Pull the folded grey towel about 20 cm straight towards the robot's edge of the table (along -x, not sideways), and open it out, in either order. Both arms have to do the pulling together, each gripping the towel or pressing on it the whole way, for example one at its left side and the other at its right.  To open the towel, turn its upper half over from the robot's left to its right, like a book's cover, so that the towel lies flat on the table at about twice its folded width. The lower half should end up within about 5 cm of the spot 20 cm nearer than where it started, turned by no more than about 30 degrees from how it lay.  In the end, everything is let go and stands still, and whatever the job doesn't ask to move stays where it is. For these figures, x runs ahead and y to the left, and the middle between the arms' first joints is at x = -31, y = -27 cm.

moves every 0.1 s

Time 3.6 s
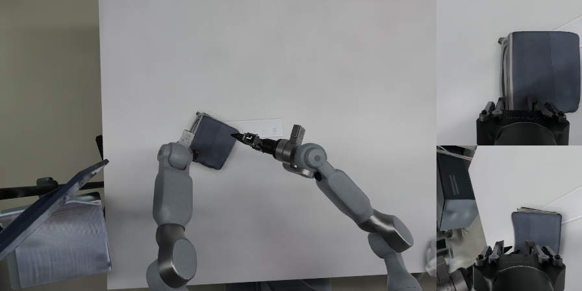C586 R515828281427561529555579473041e633793194 L475860273509598519590500456041e471730187

R501500499e512486510 L498505500
Re511486510 L499502500e508497505
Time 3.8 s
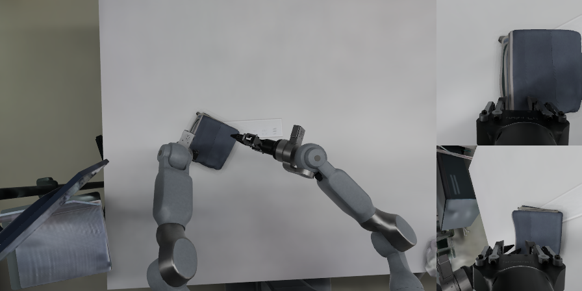C586 R515827280426561529555579473041e635791195 L475861273509598519590500456041e472730188

R503501502 Le507496505
L498500500
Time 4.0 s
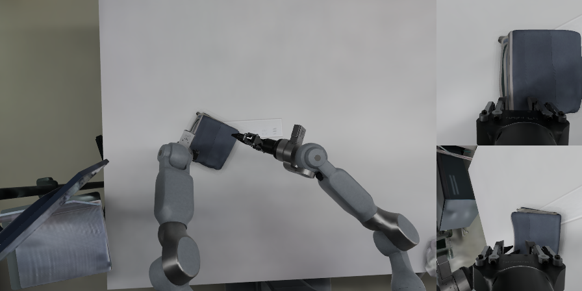C586 R516827281426561529555579473041e636790196 L475861273509598519590500456041e473729189

hold
hold
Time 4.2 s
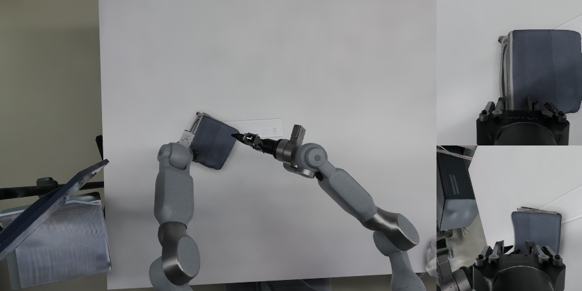C586 R515827280426561529555579473041e636790196 L475861273509598519590500456041e473729189

hold
hold
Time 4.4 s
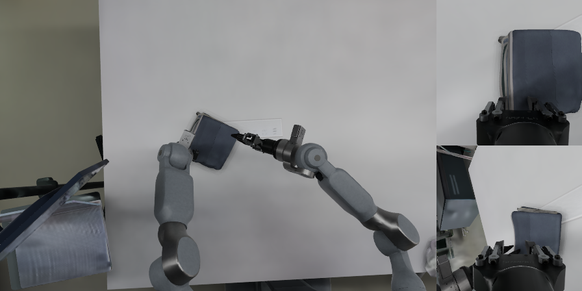C586 R515827280426561529555579473041e636790196 L475861273509598519590500456041e473729189

hold
hold
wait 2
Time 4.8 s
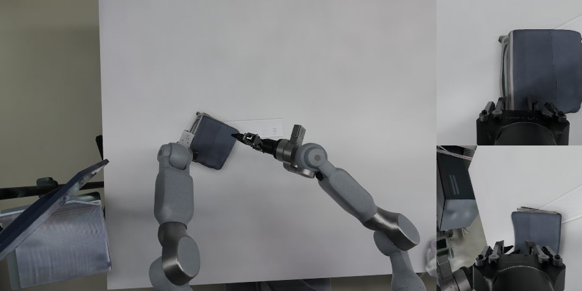C586 R515828280426561529555579473041e636790196 L474861273509598519590500456041e473729189

L500501500500500500460
L500502500500500500460
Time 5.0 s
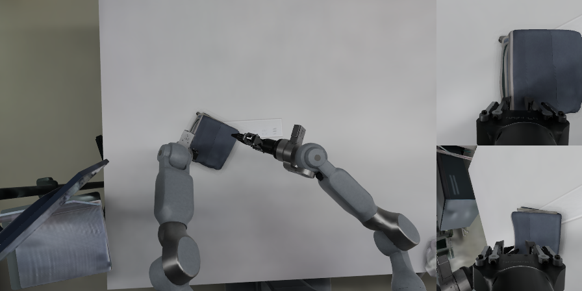C586 R515828280426561529555579473041e636790196 L474861273509598519590500456021e473729189

R500500500 L500501500500500500472
R500501500e506489507 L500500500500500500487e509495506
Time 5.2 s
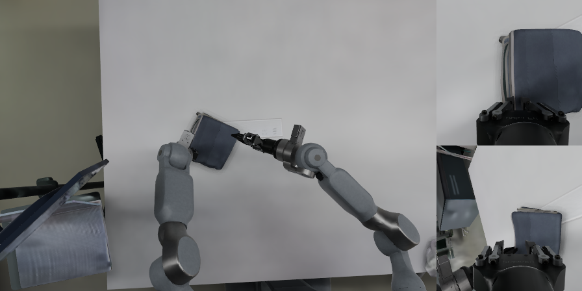C586 R515827280426561528554579472041e637789197 L474861273509598519590500457014e474729189

Re507487508 L501498499501500502487e510488505
R502502501 L500496498502501505487
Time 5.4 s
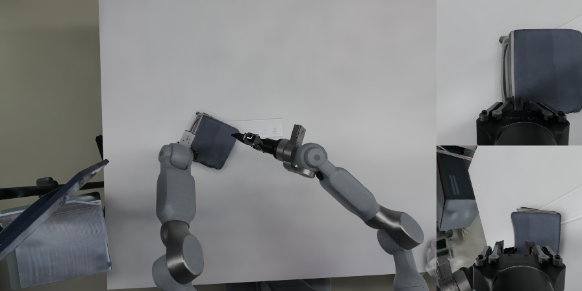C586 R516828281426561529555579473041e638787198 L474860273506598520590503456014e475727190

L504489497504501510490
R499502499 L507482496507500514490
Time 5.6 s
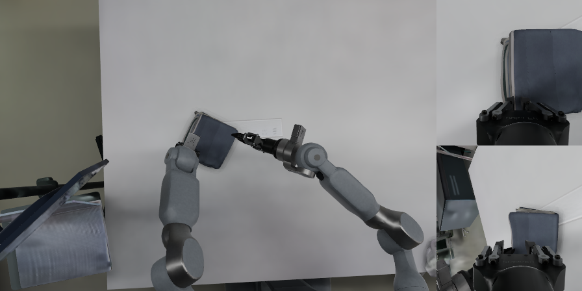C586 R516828281426561529555579473041e638787198 L473857274497597525589514457014e476722189

R499502499 L514478493508500518490
Re505490506 L517480489509501520490e525464504
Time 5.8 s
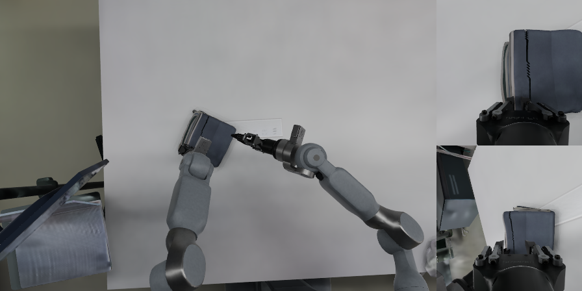C586 R515828280426561528555579473041e638787198 L475852274482593533586531459014e478715188

Re505490506 L528472484509502521490e535461506
R502501501 L529464478509501523490
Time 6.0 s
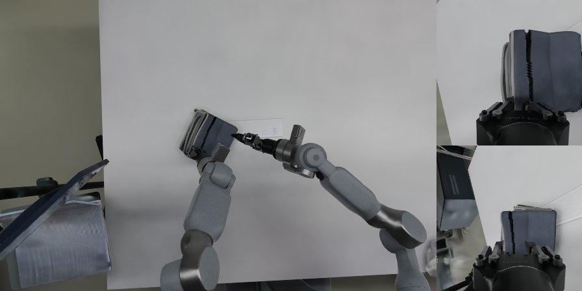C586 R515828280426561529555579473041e639785199 L479844272467585540579548462014e485708189

L538465474509500522490
L545469473508500521490
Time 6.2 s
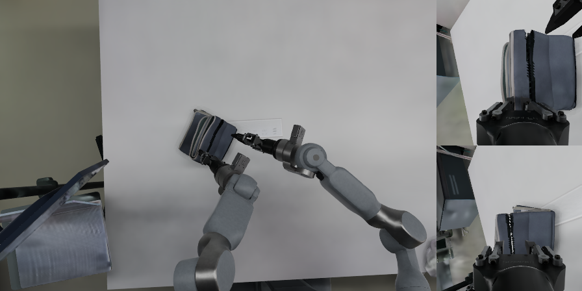C586 R515828280426561529555579473041e639785199 L487836268453575546570563467014e494703191

R496503501 L541481475507501518490
R493505503 L534489479506501515490
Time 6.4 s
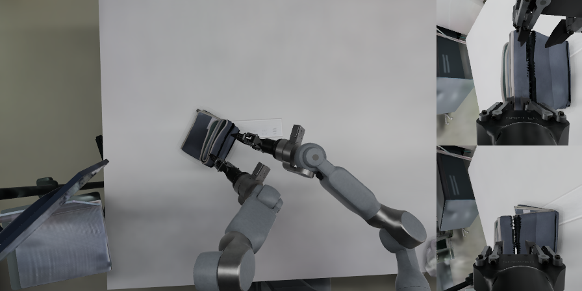C586 R515829281426561529555579472041e638785199 L496832264445566551561574471014e503703194

R490508503 L520497483503500510490e512516511
R489509503 L514499490502500506490e496517507
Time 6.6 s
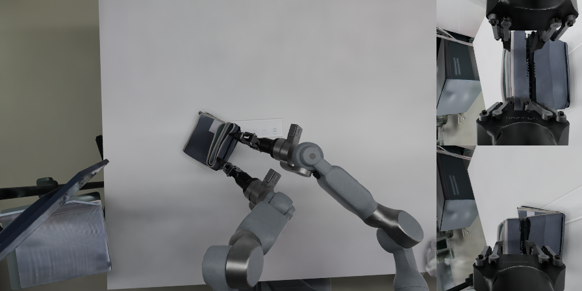C586 R513830281426561529555579472041e636785199 L500831261441561553556578472014e506706197

R492507502 L502501493
R495504502 L500502496
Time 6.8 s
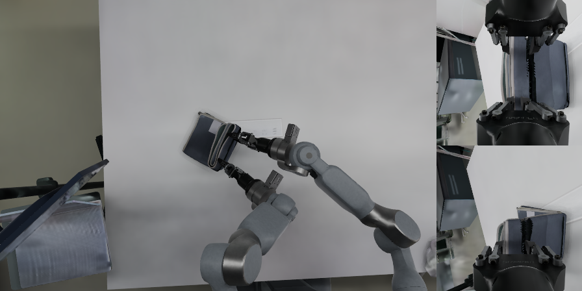C586 R511832282426561529555579472041e634785199 L501831261440560553555579473014e505708197

R498502502e498494504 L497501497
Re500494503 L496501497e494502499
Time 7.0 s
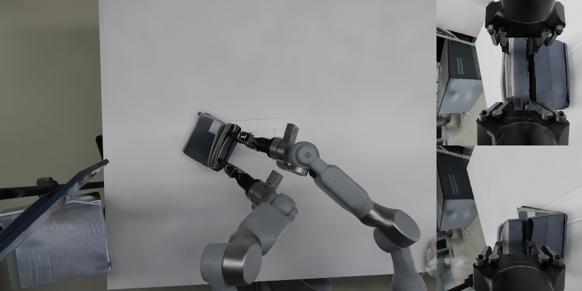C586 R511832282426561529555579473041e634784200 L501831261440560553555579473014e505708197

L496501497e494502499
L496501497
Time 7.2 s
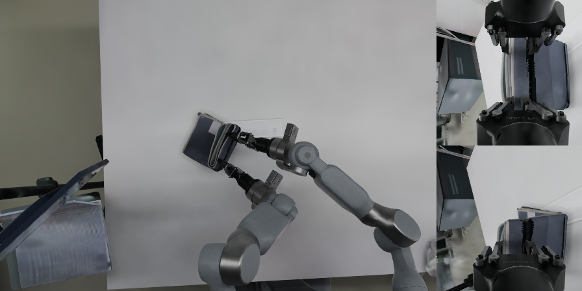C586 R511832282426561529555579473041e634783200 L501831261440560553555579473014e504709197

L497501497
L498500499
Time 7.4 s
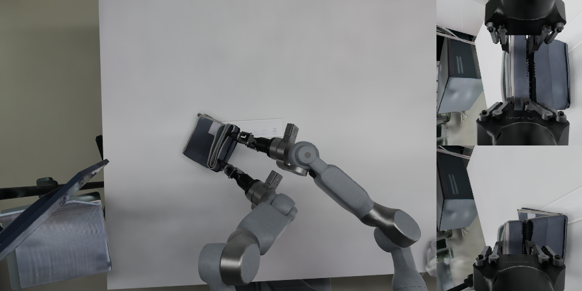C586 R511832282426561529555579473041e634783200 L501831260440560553555579473014e504709197

hold
hold
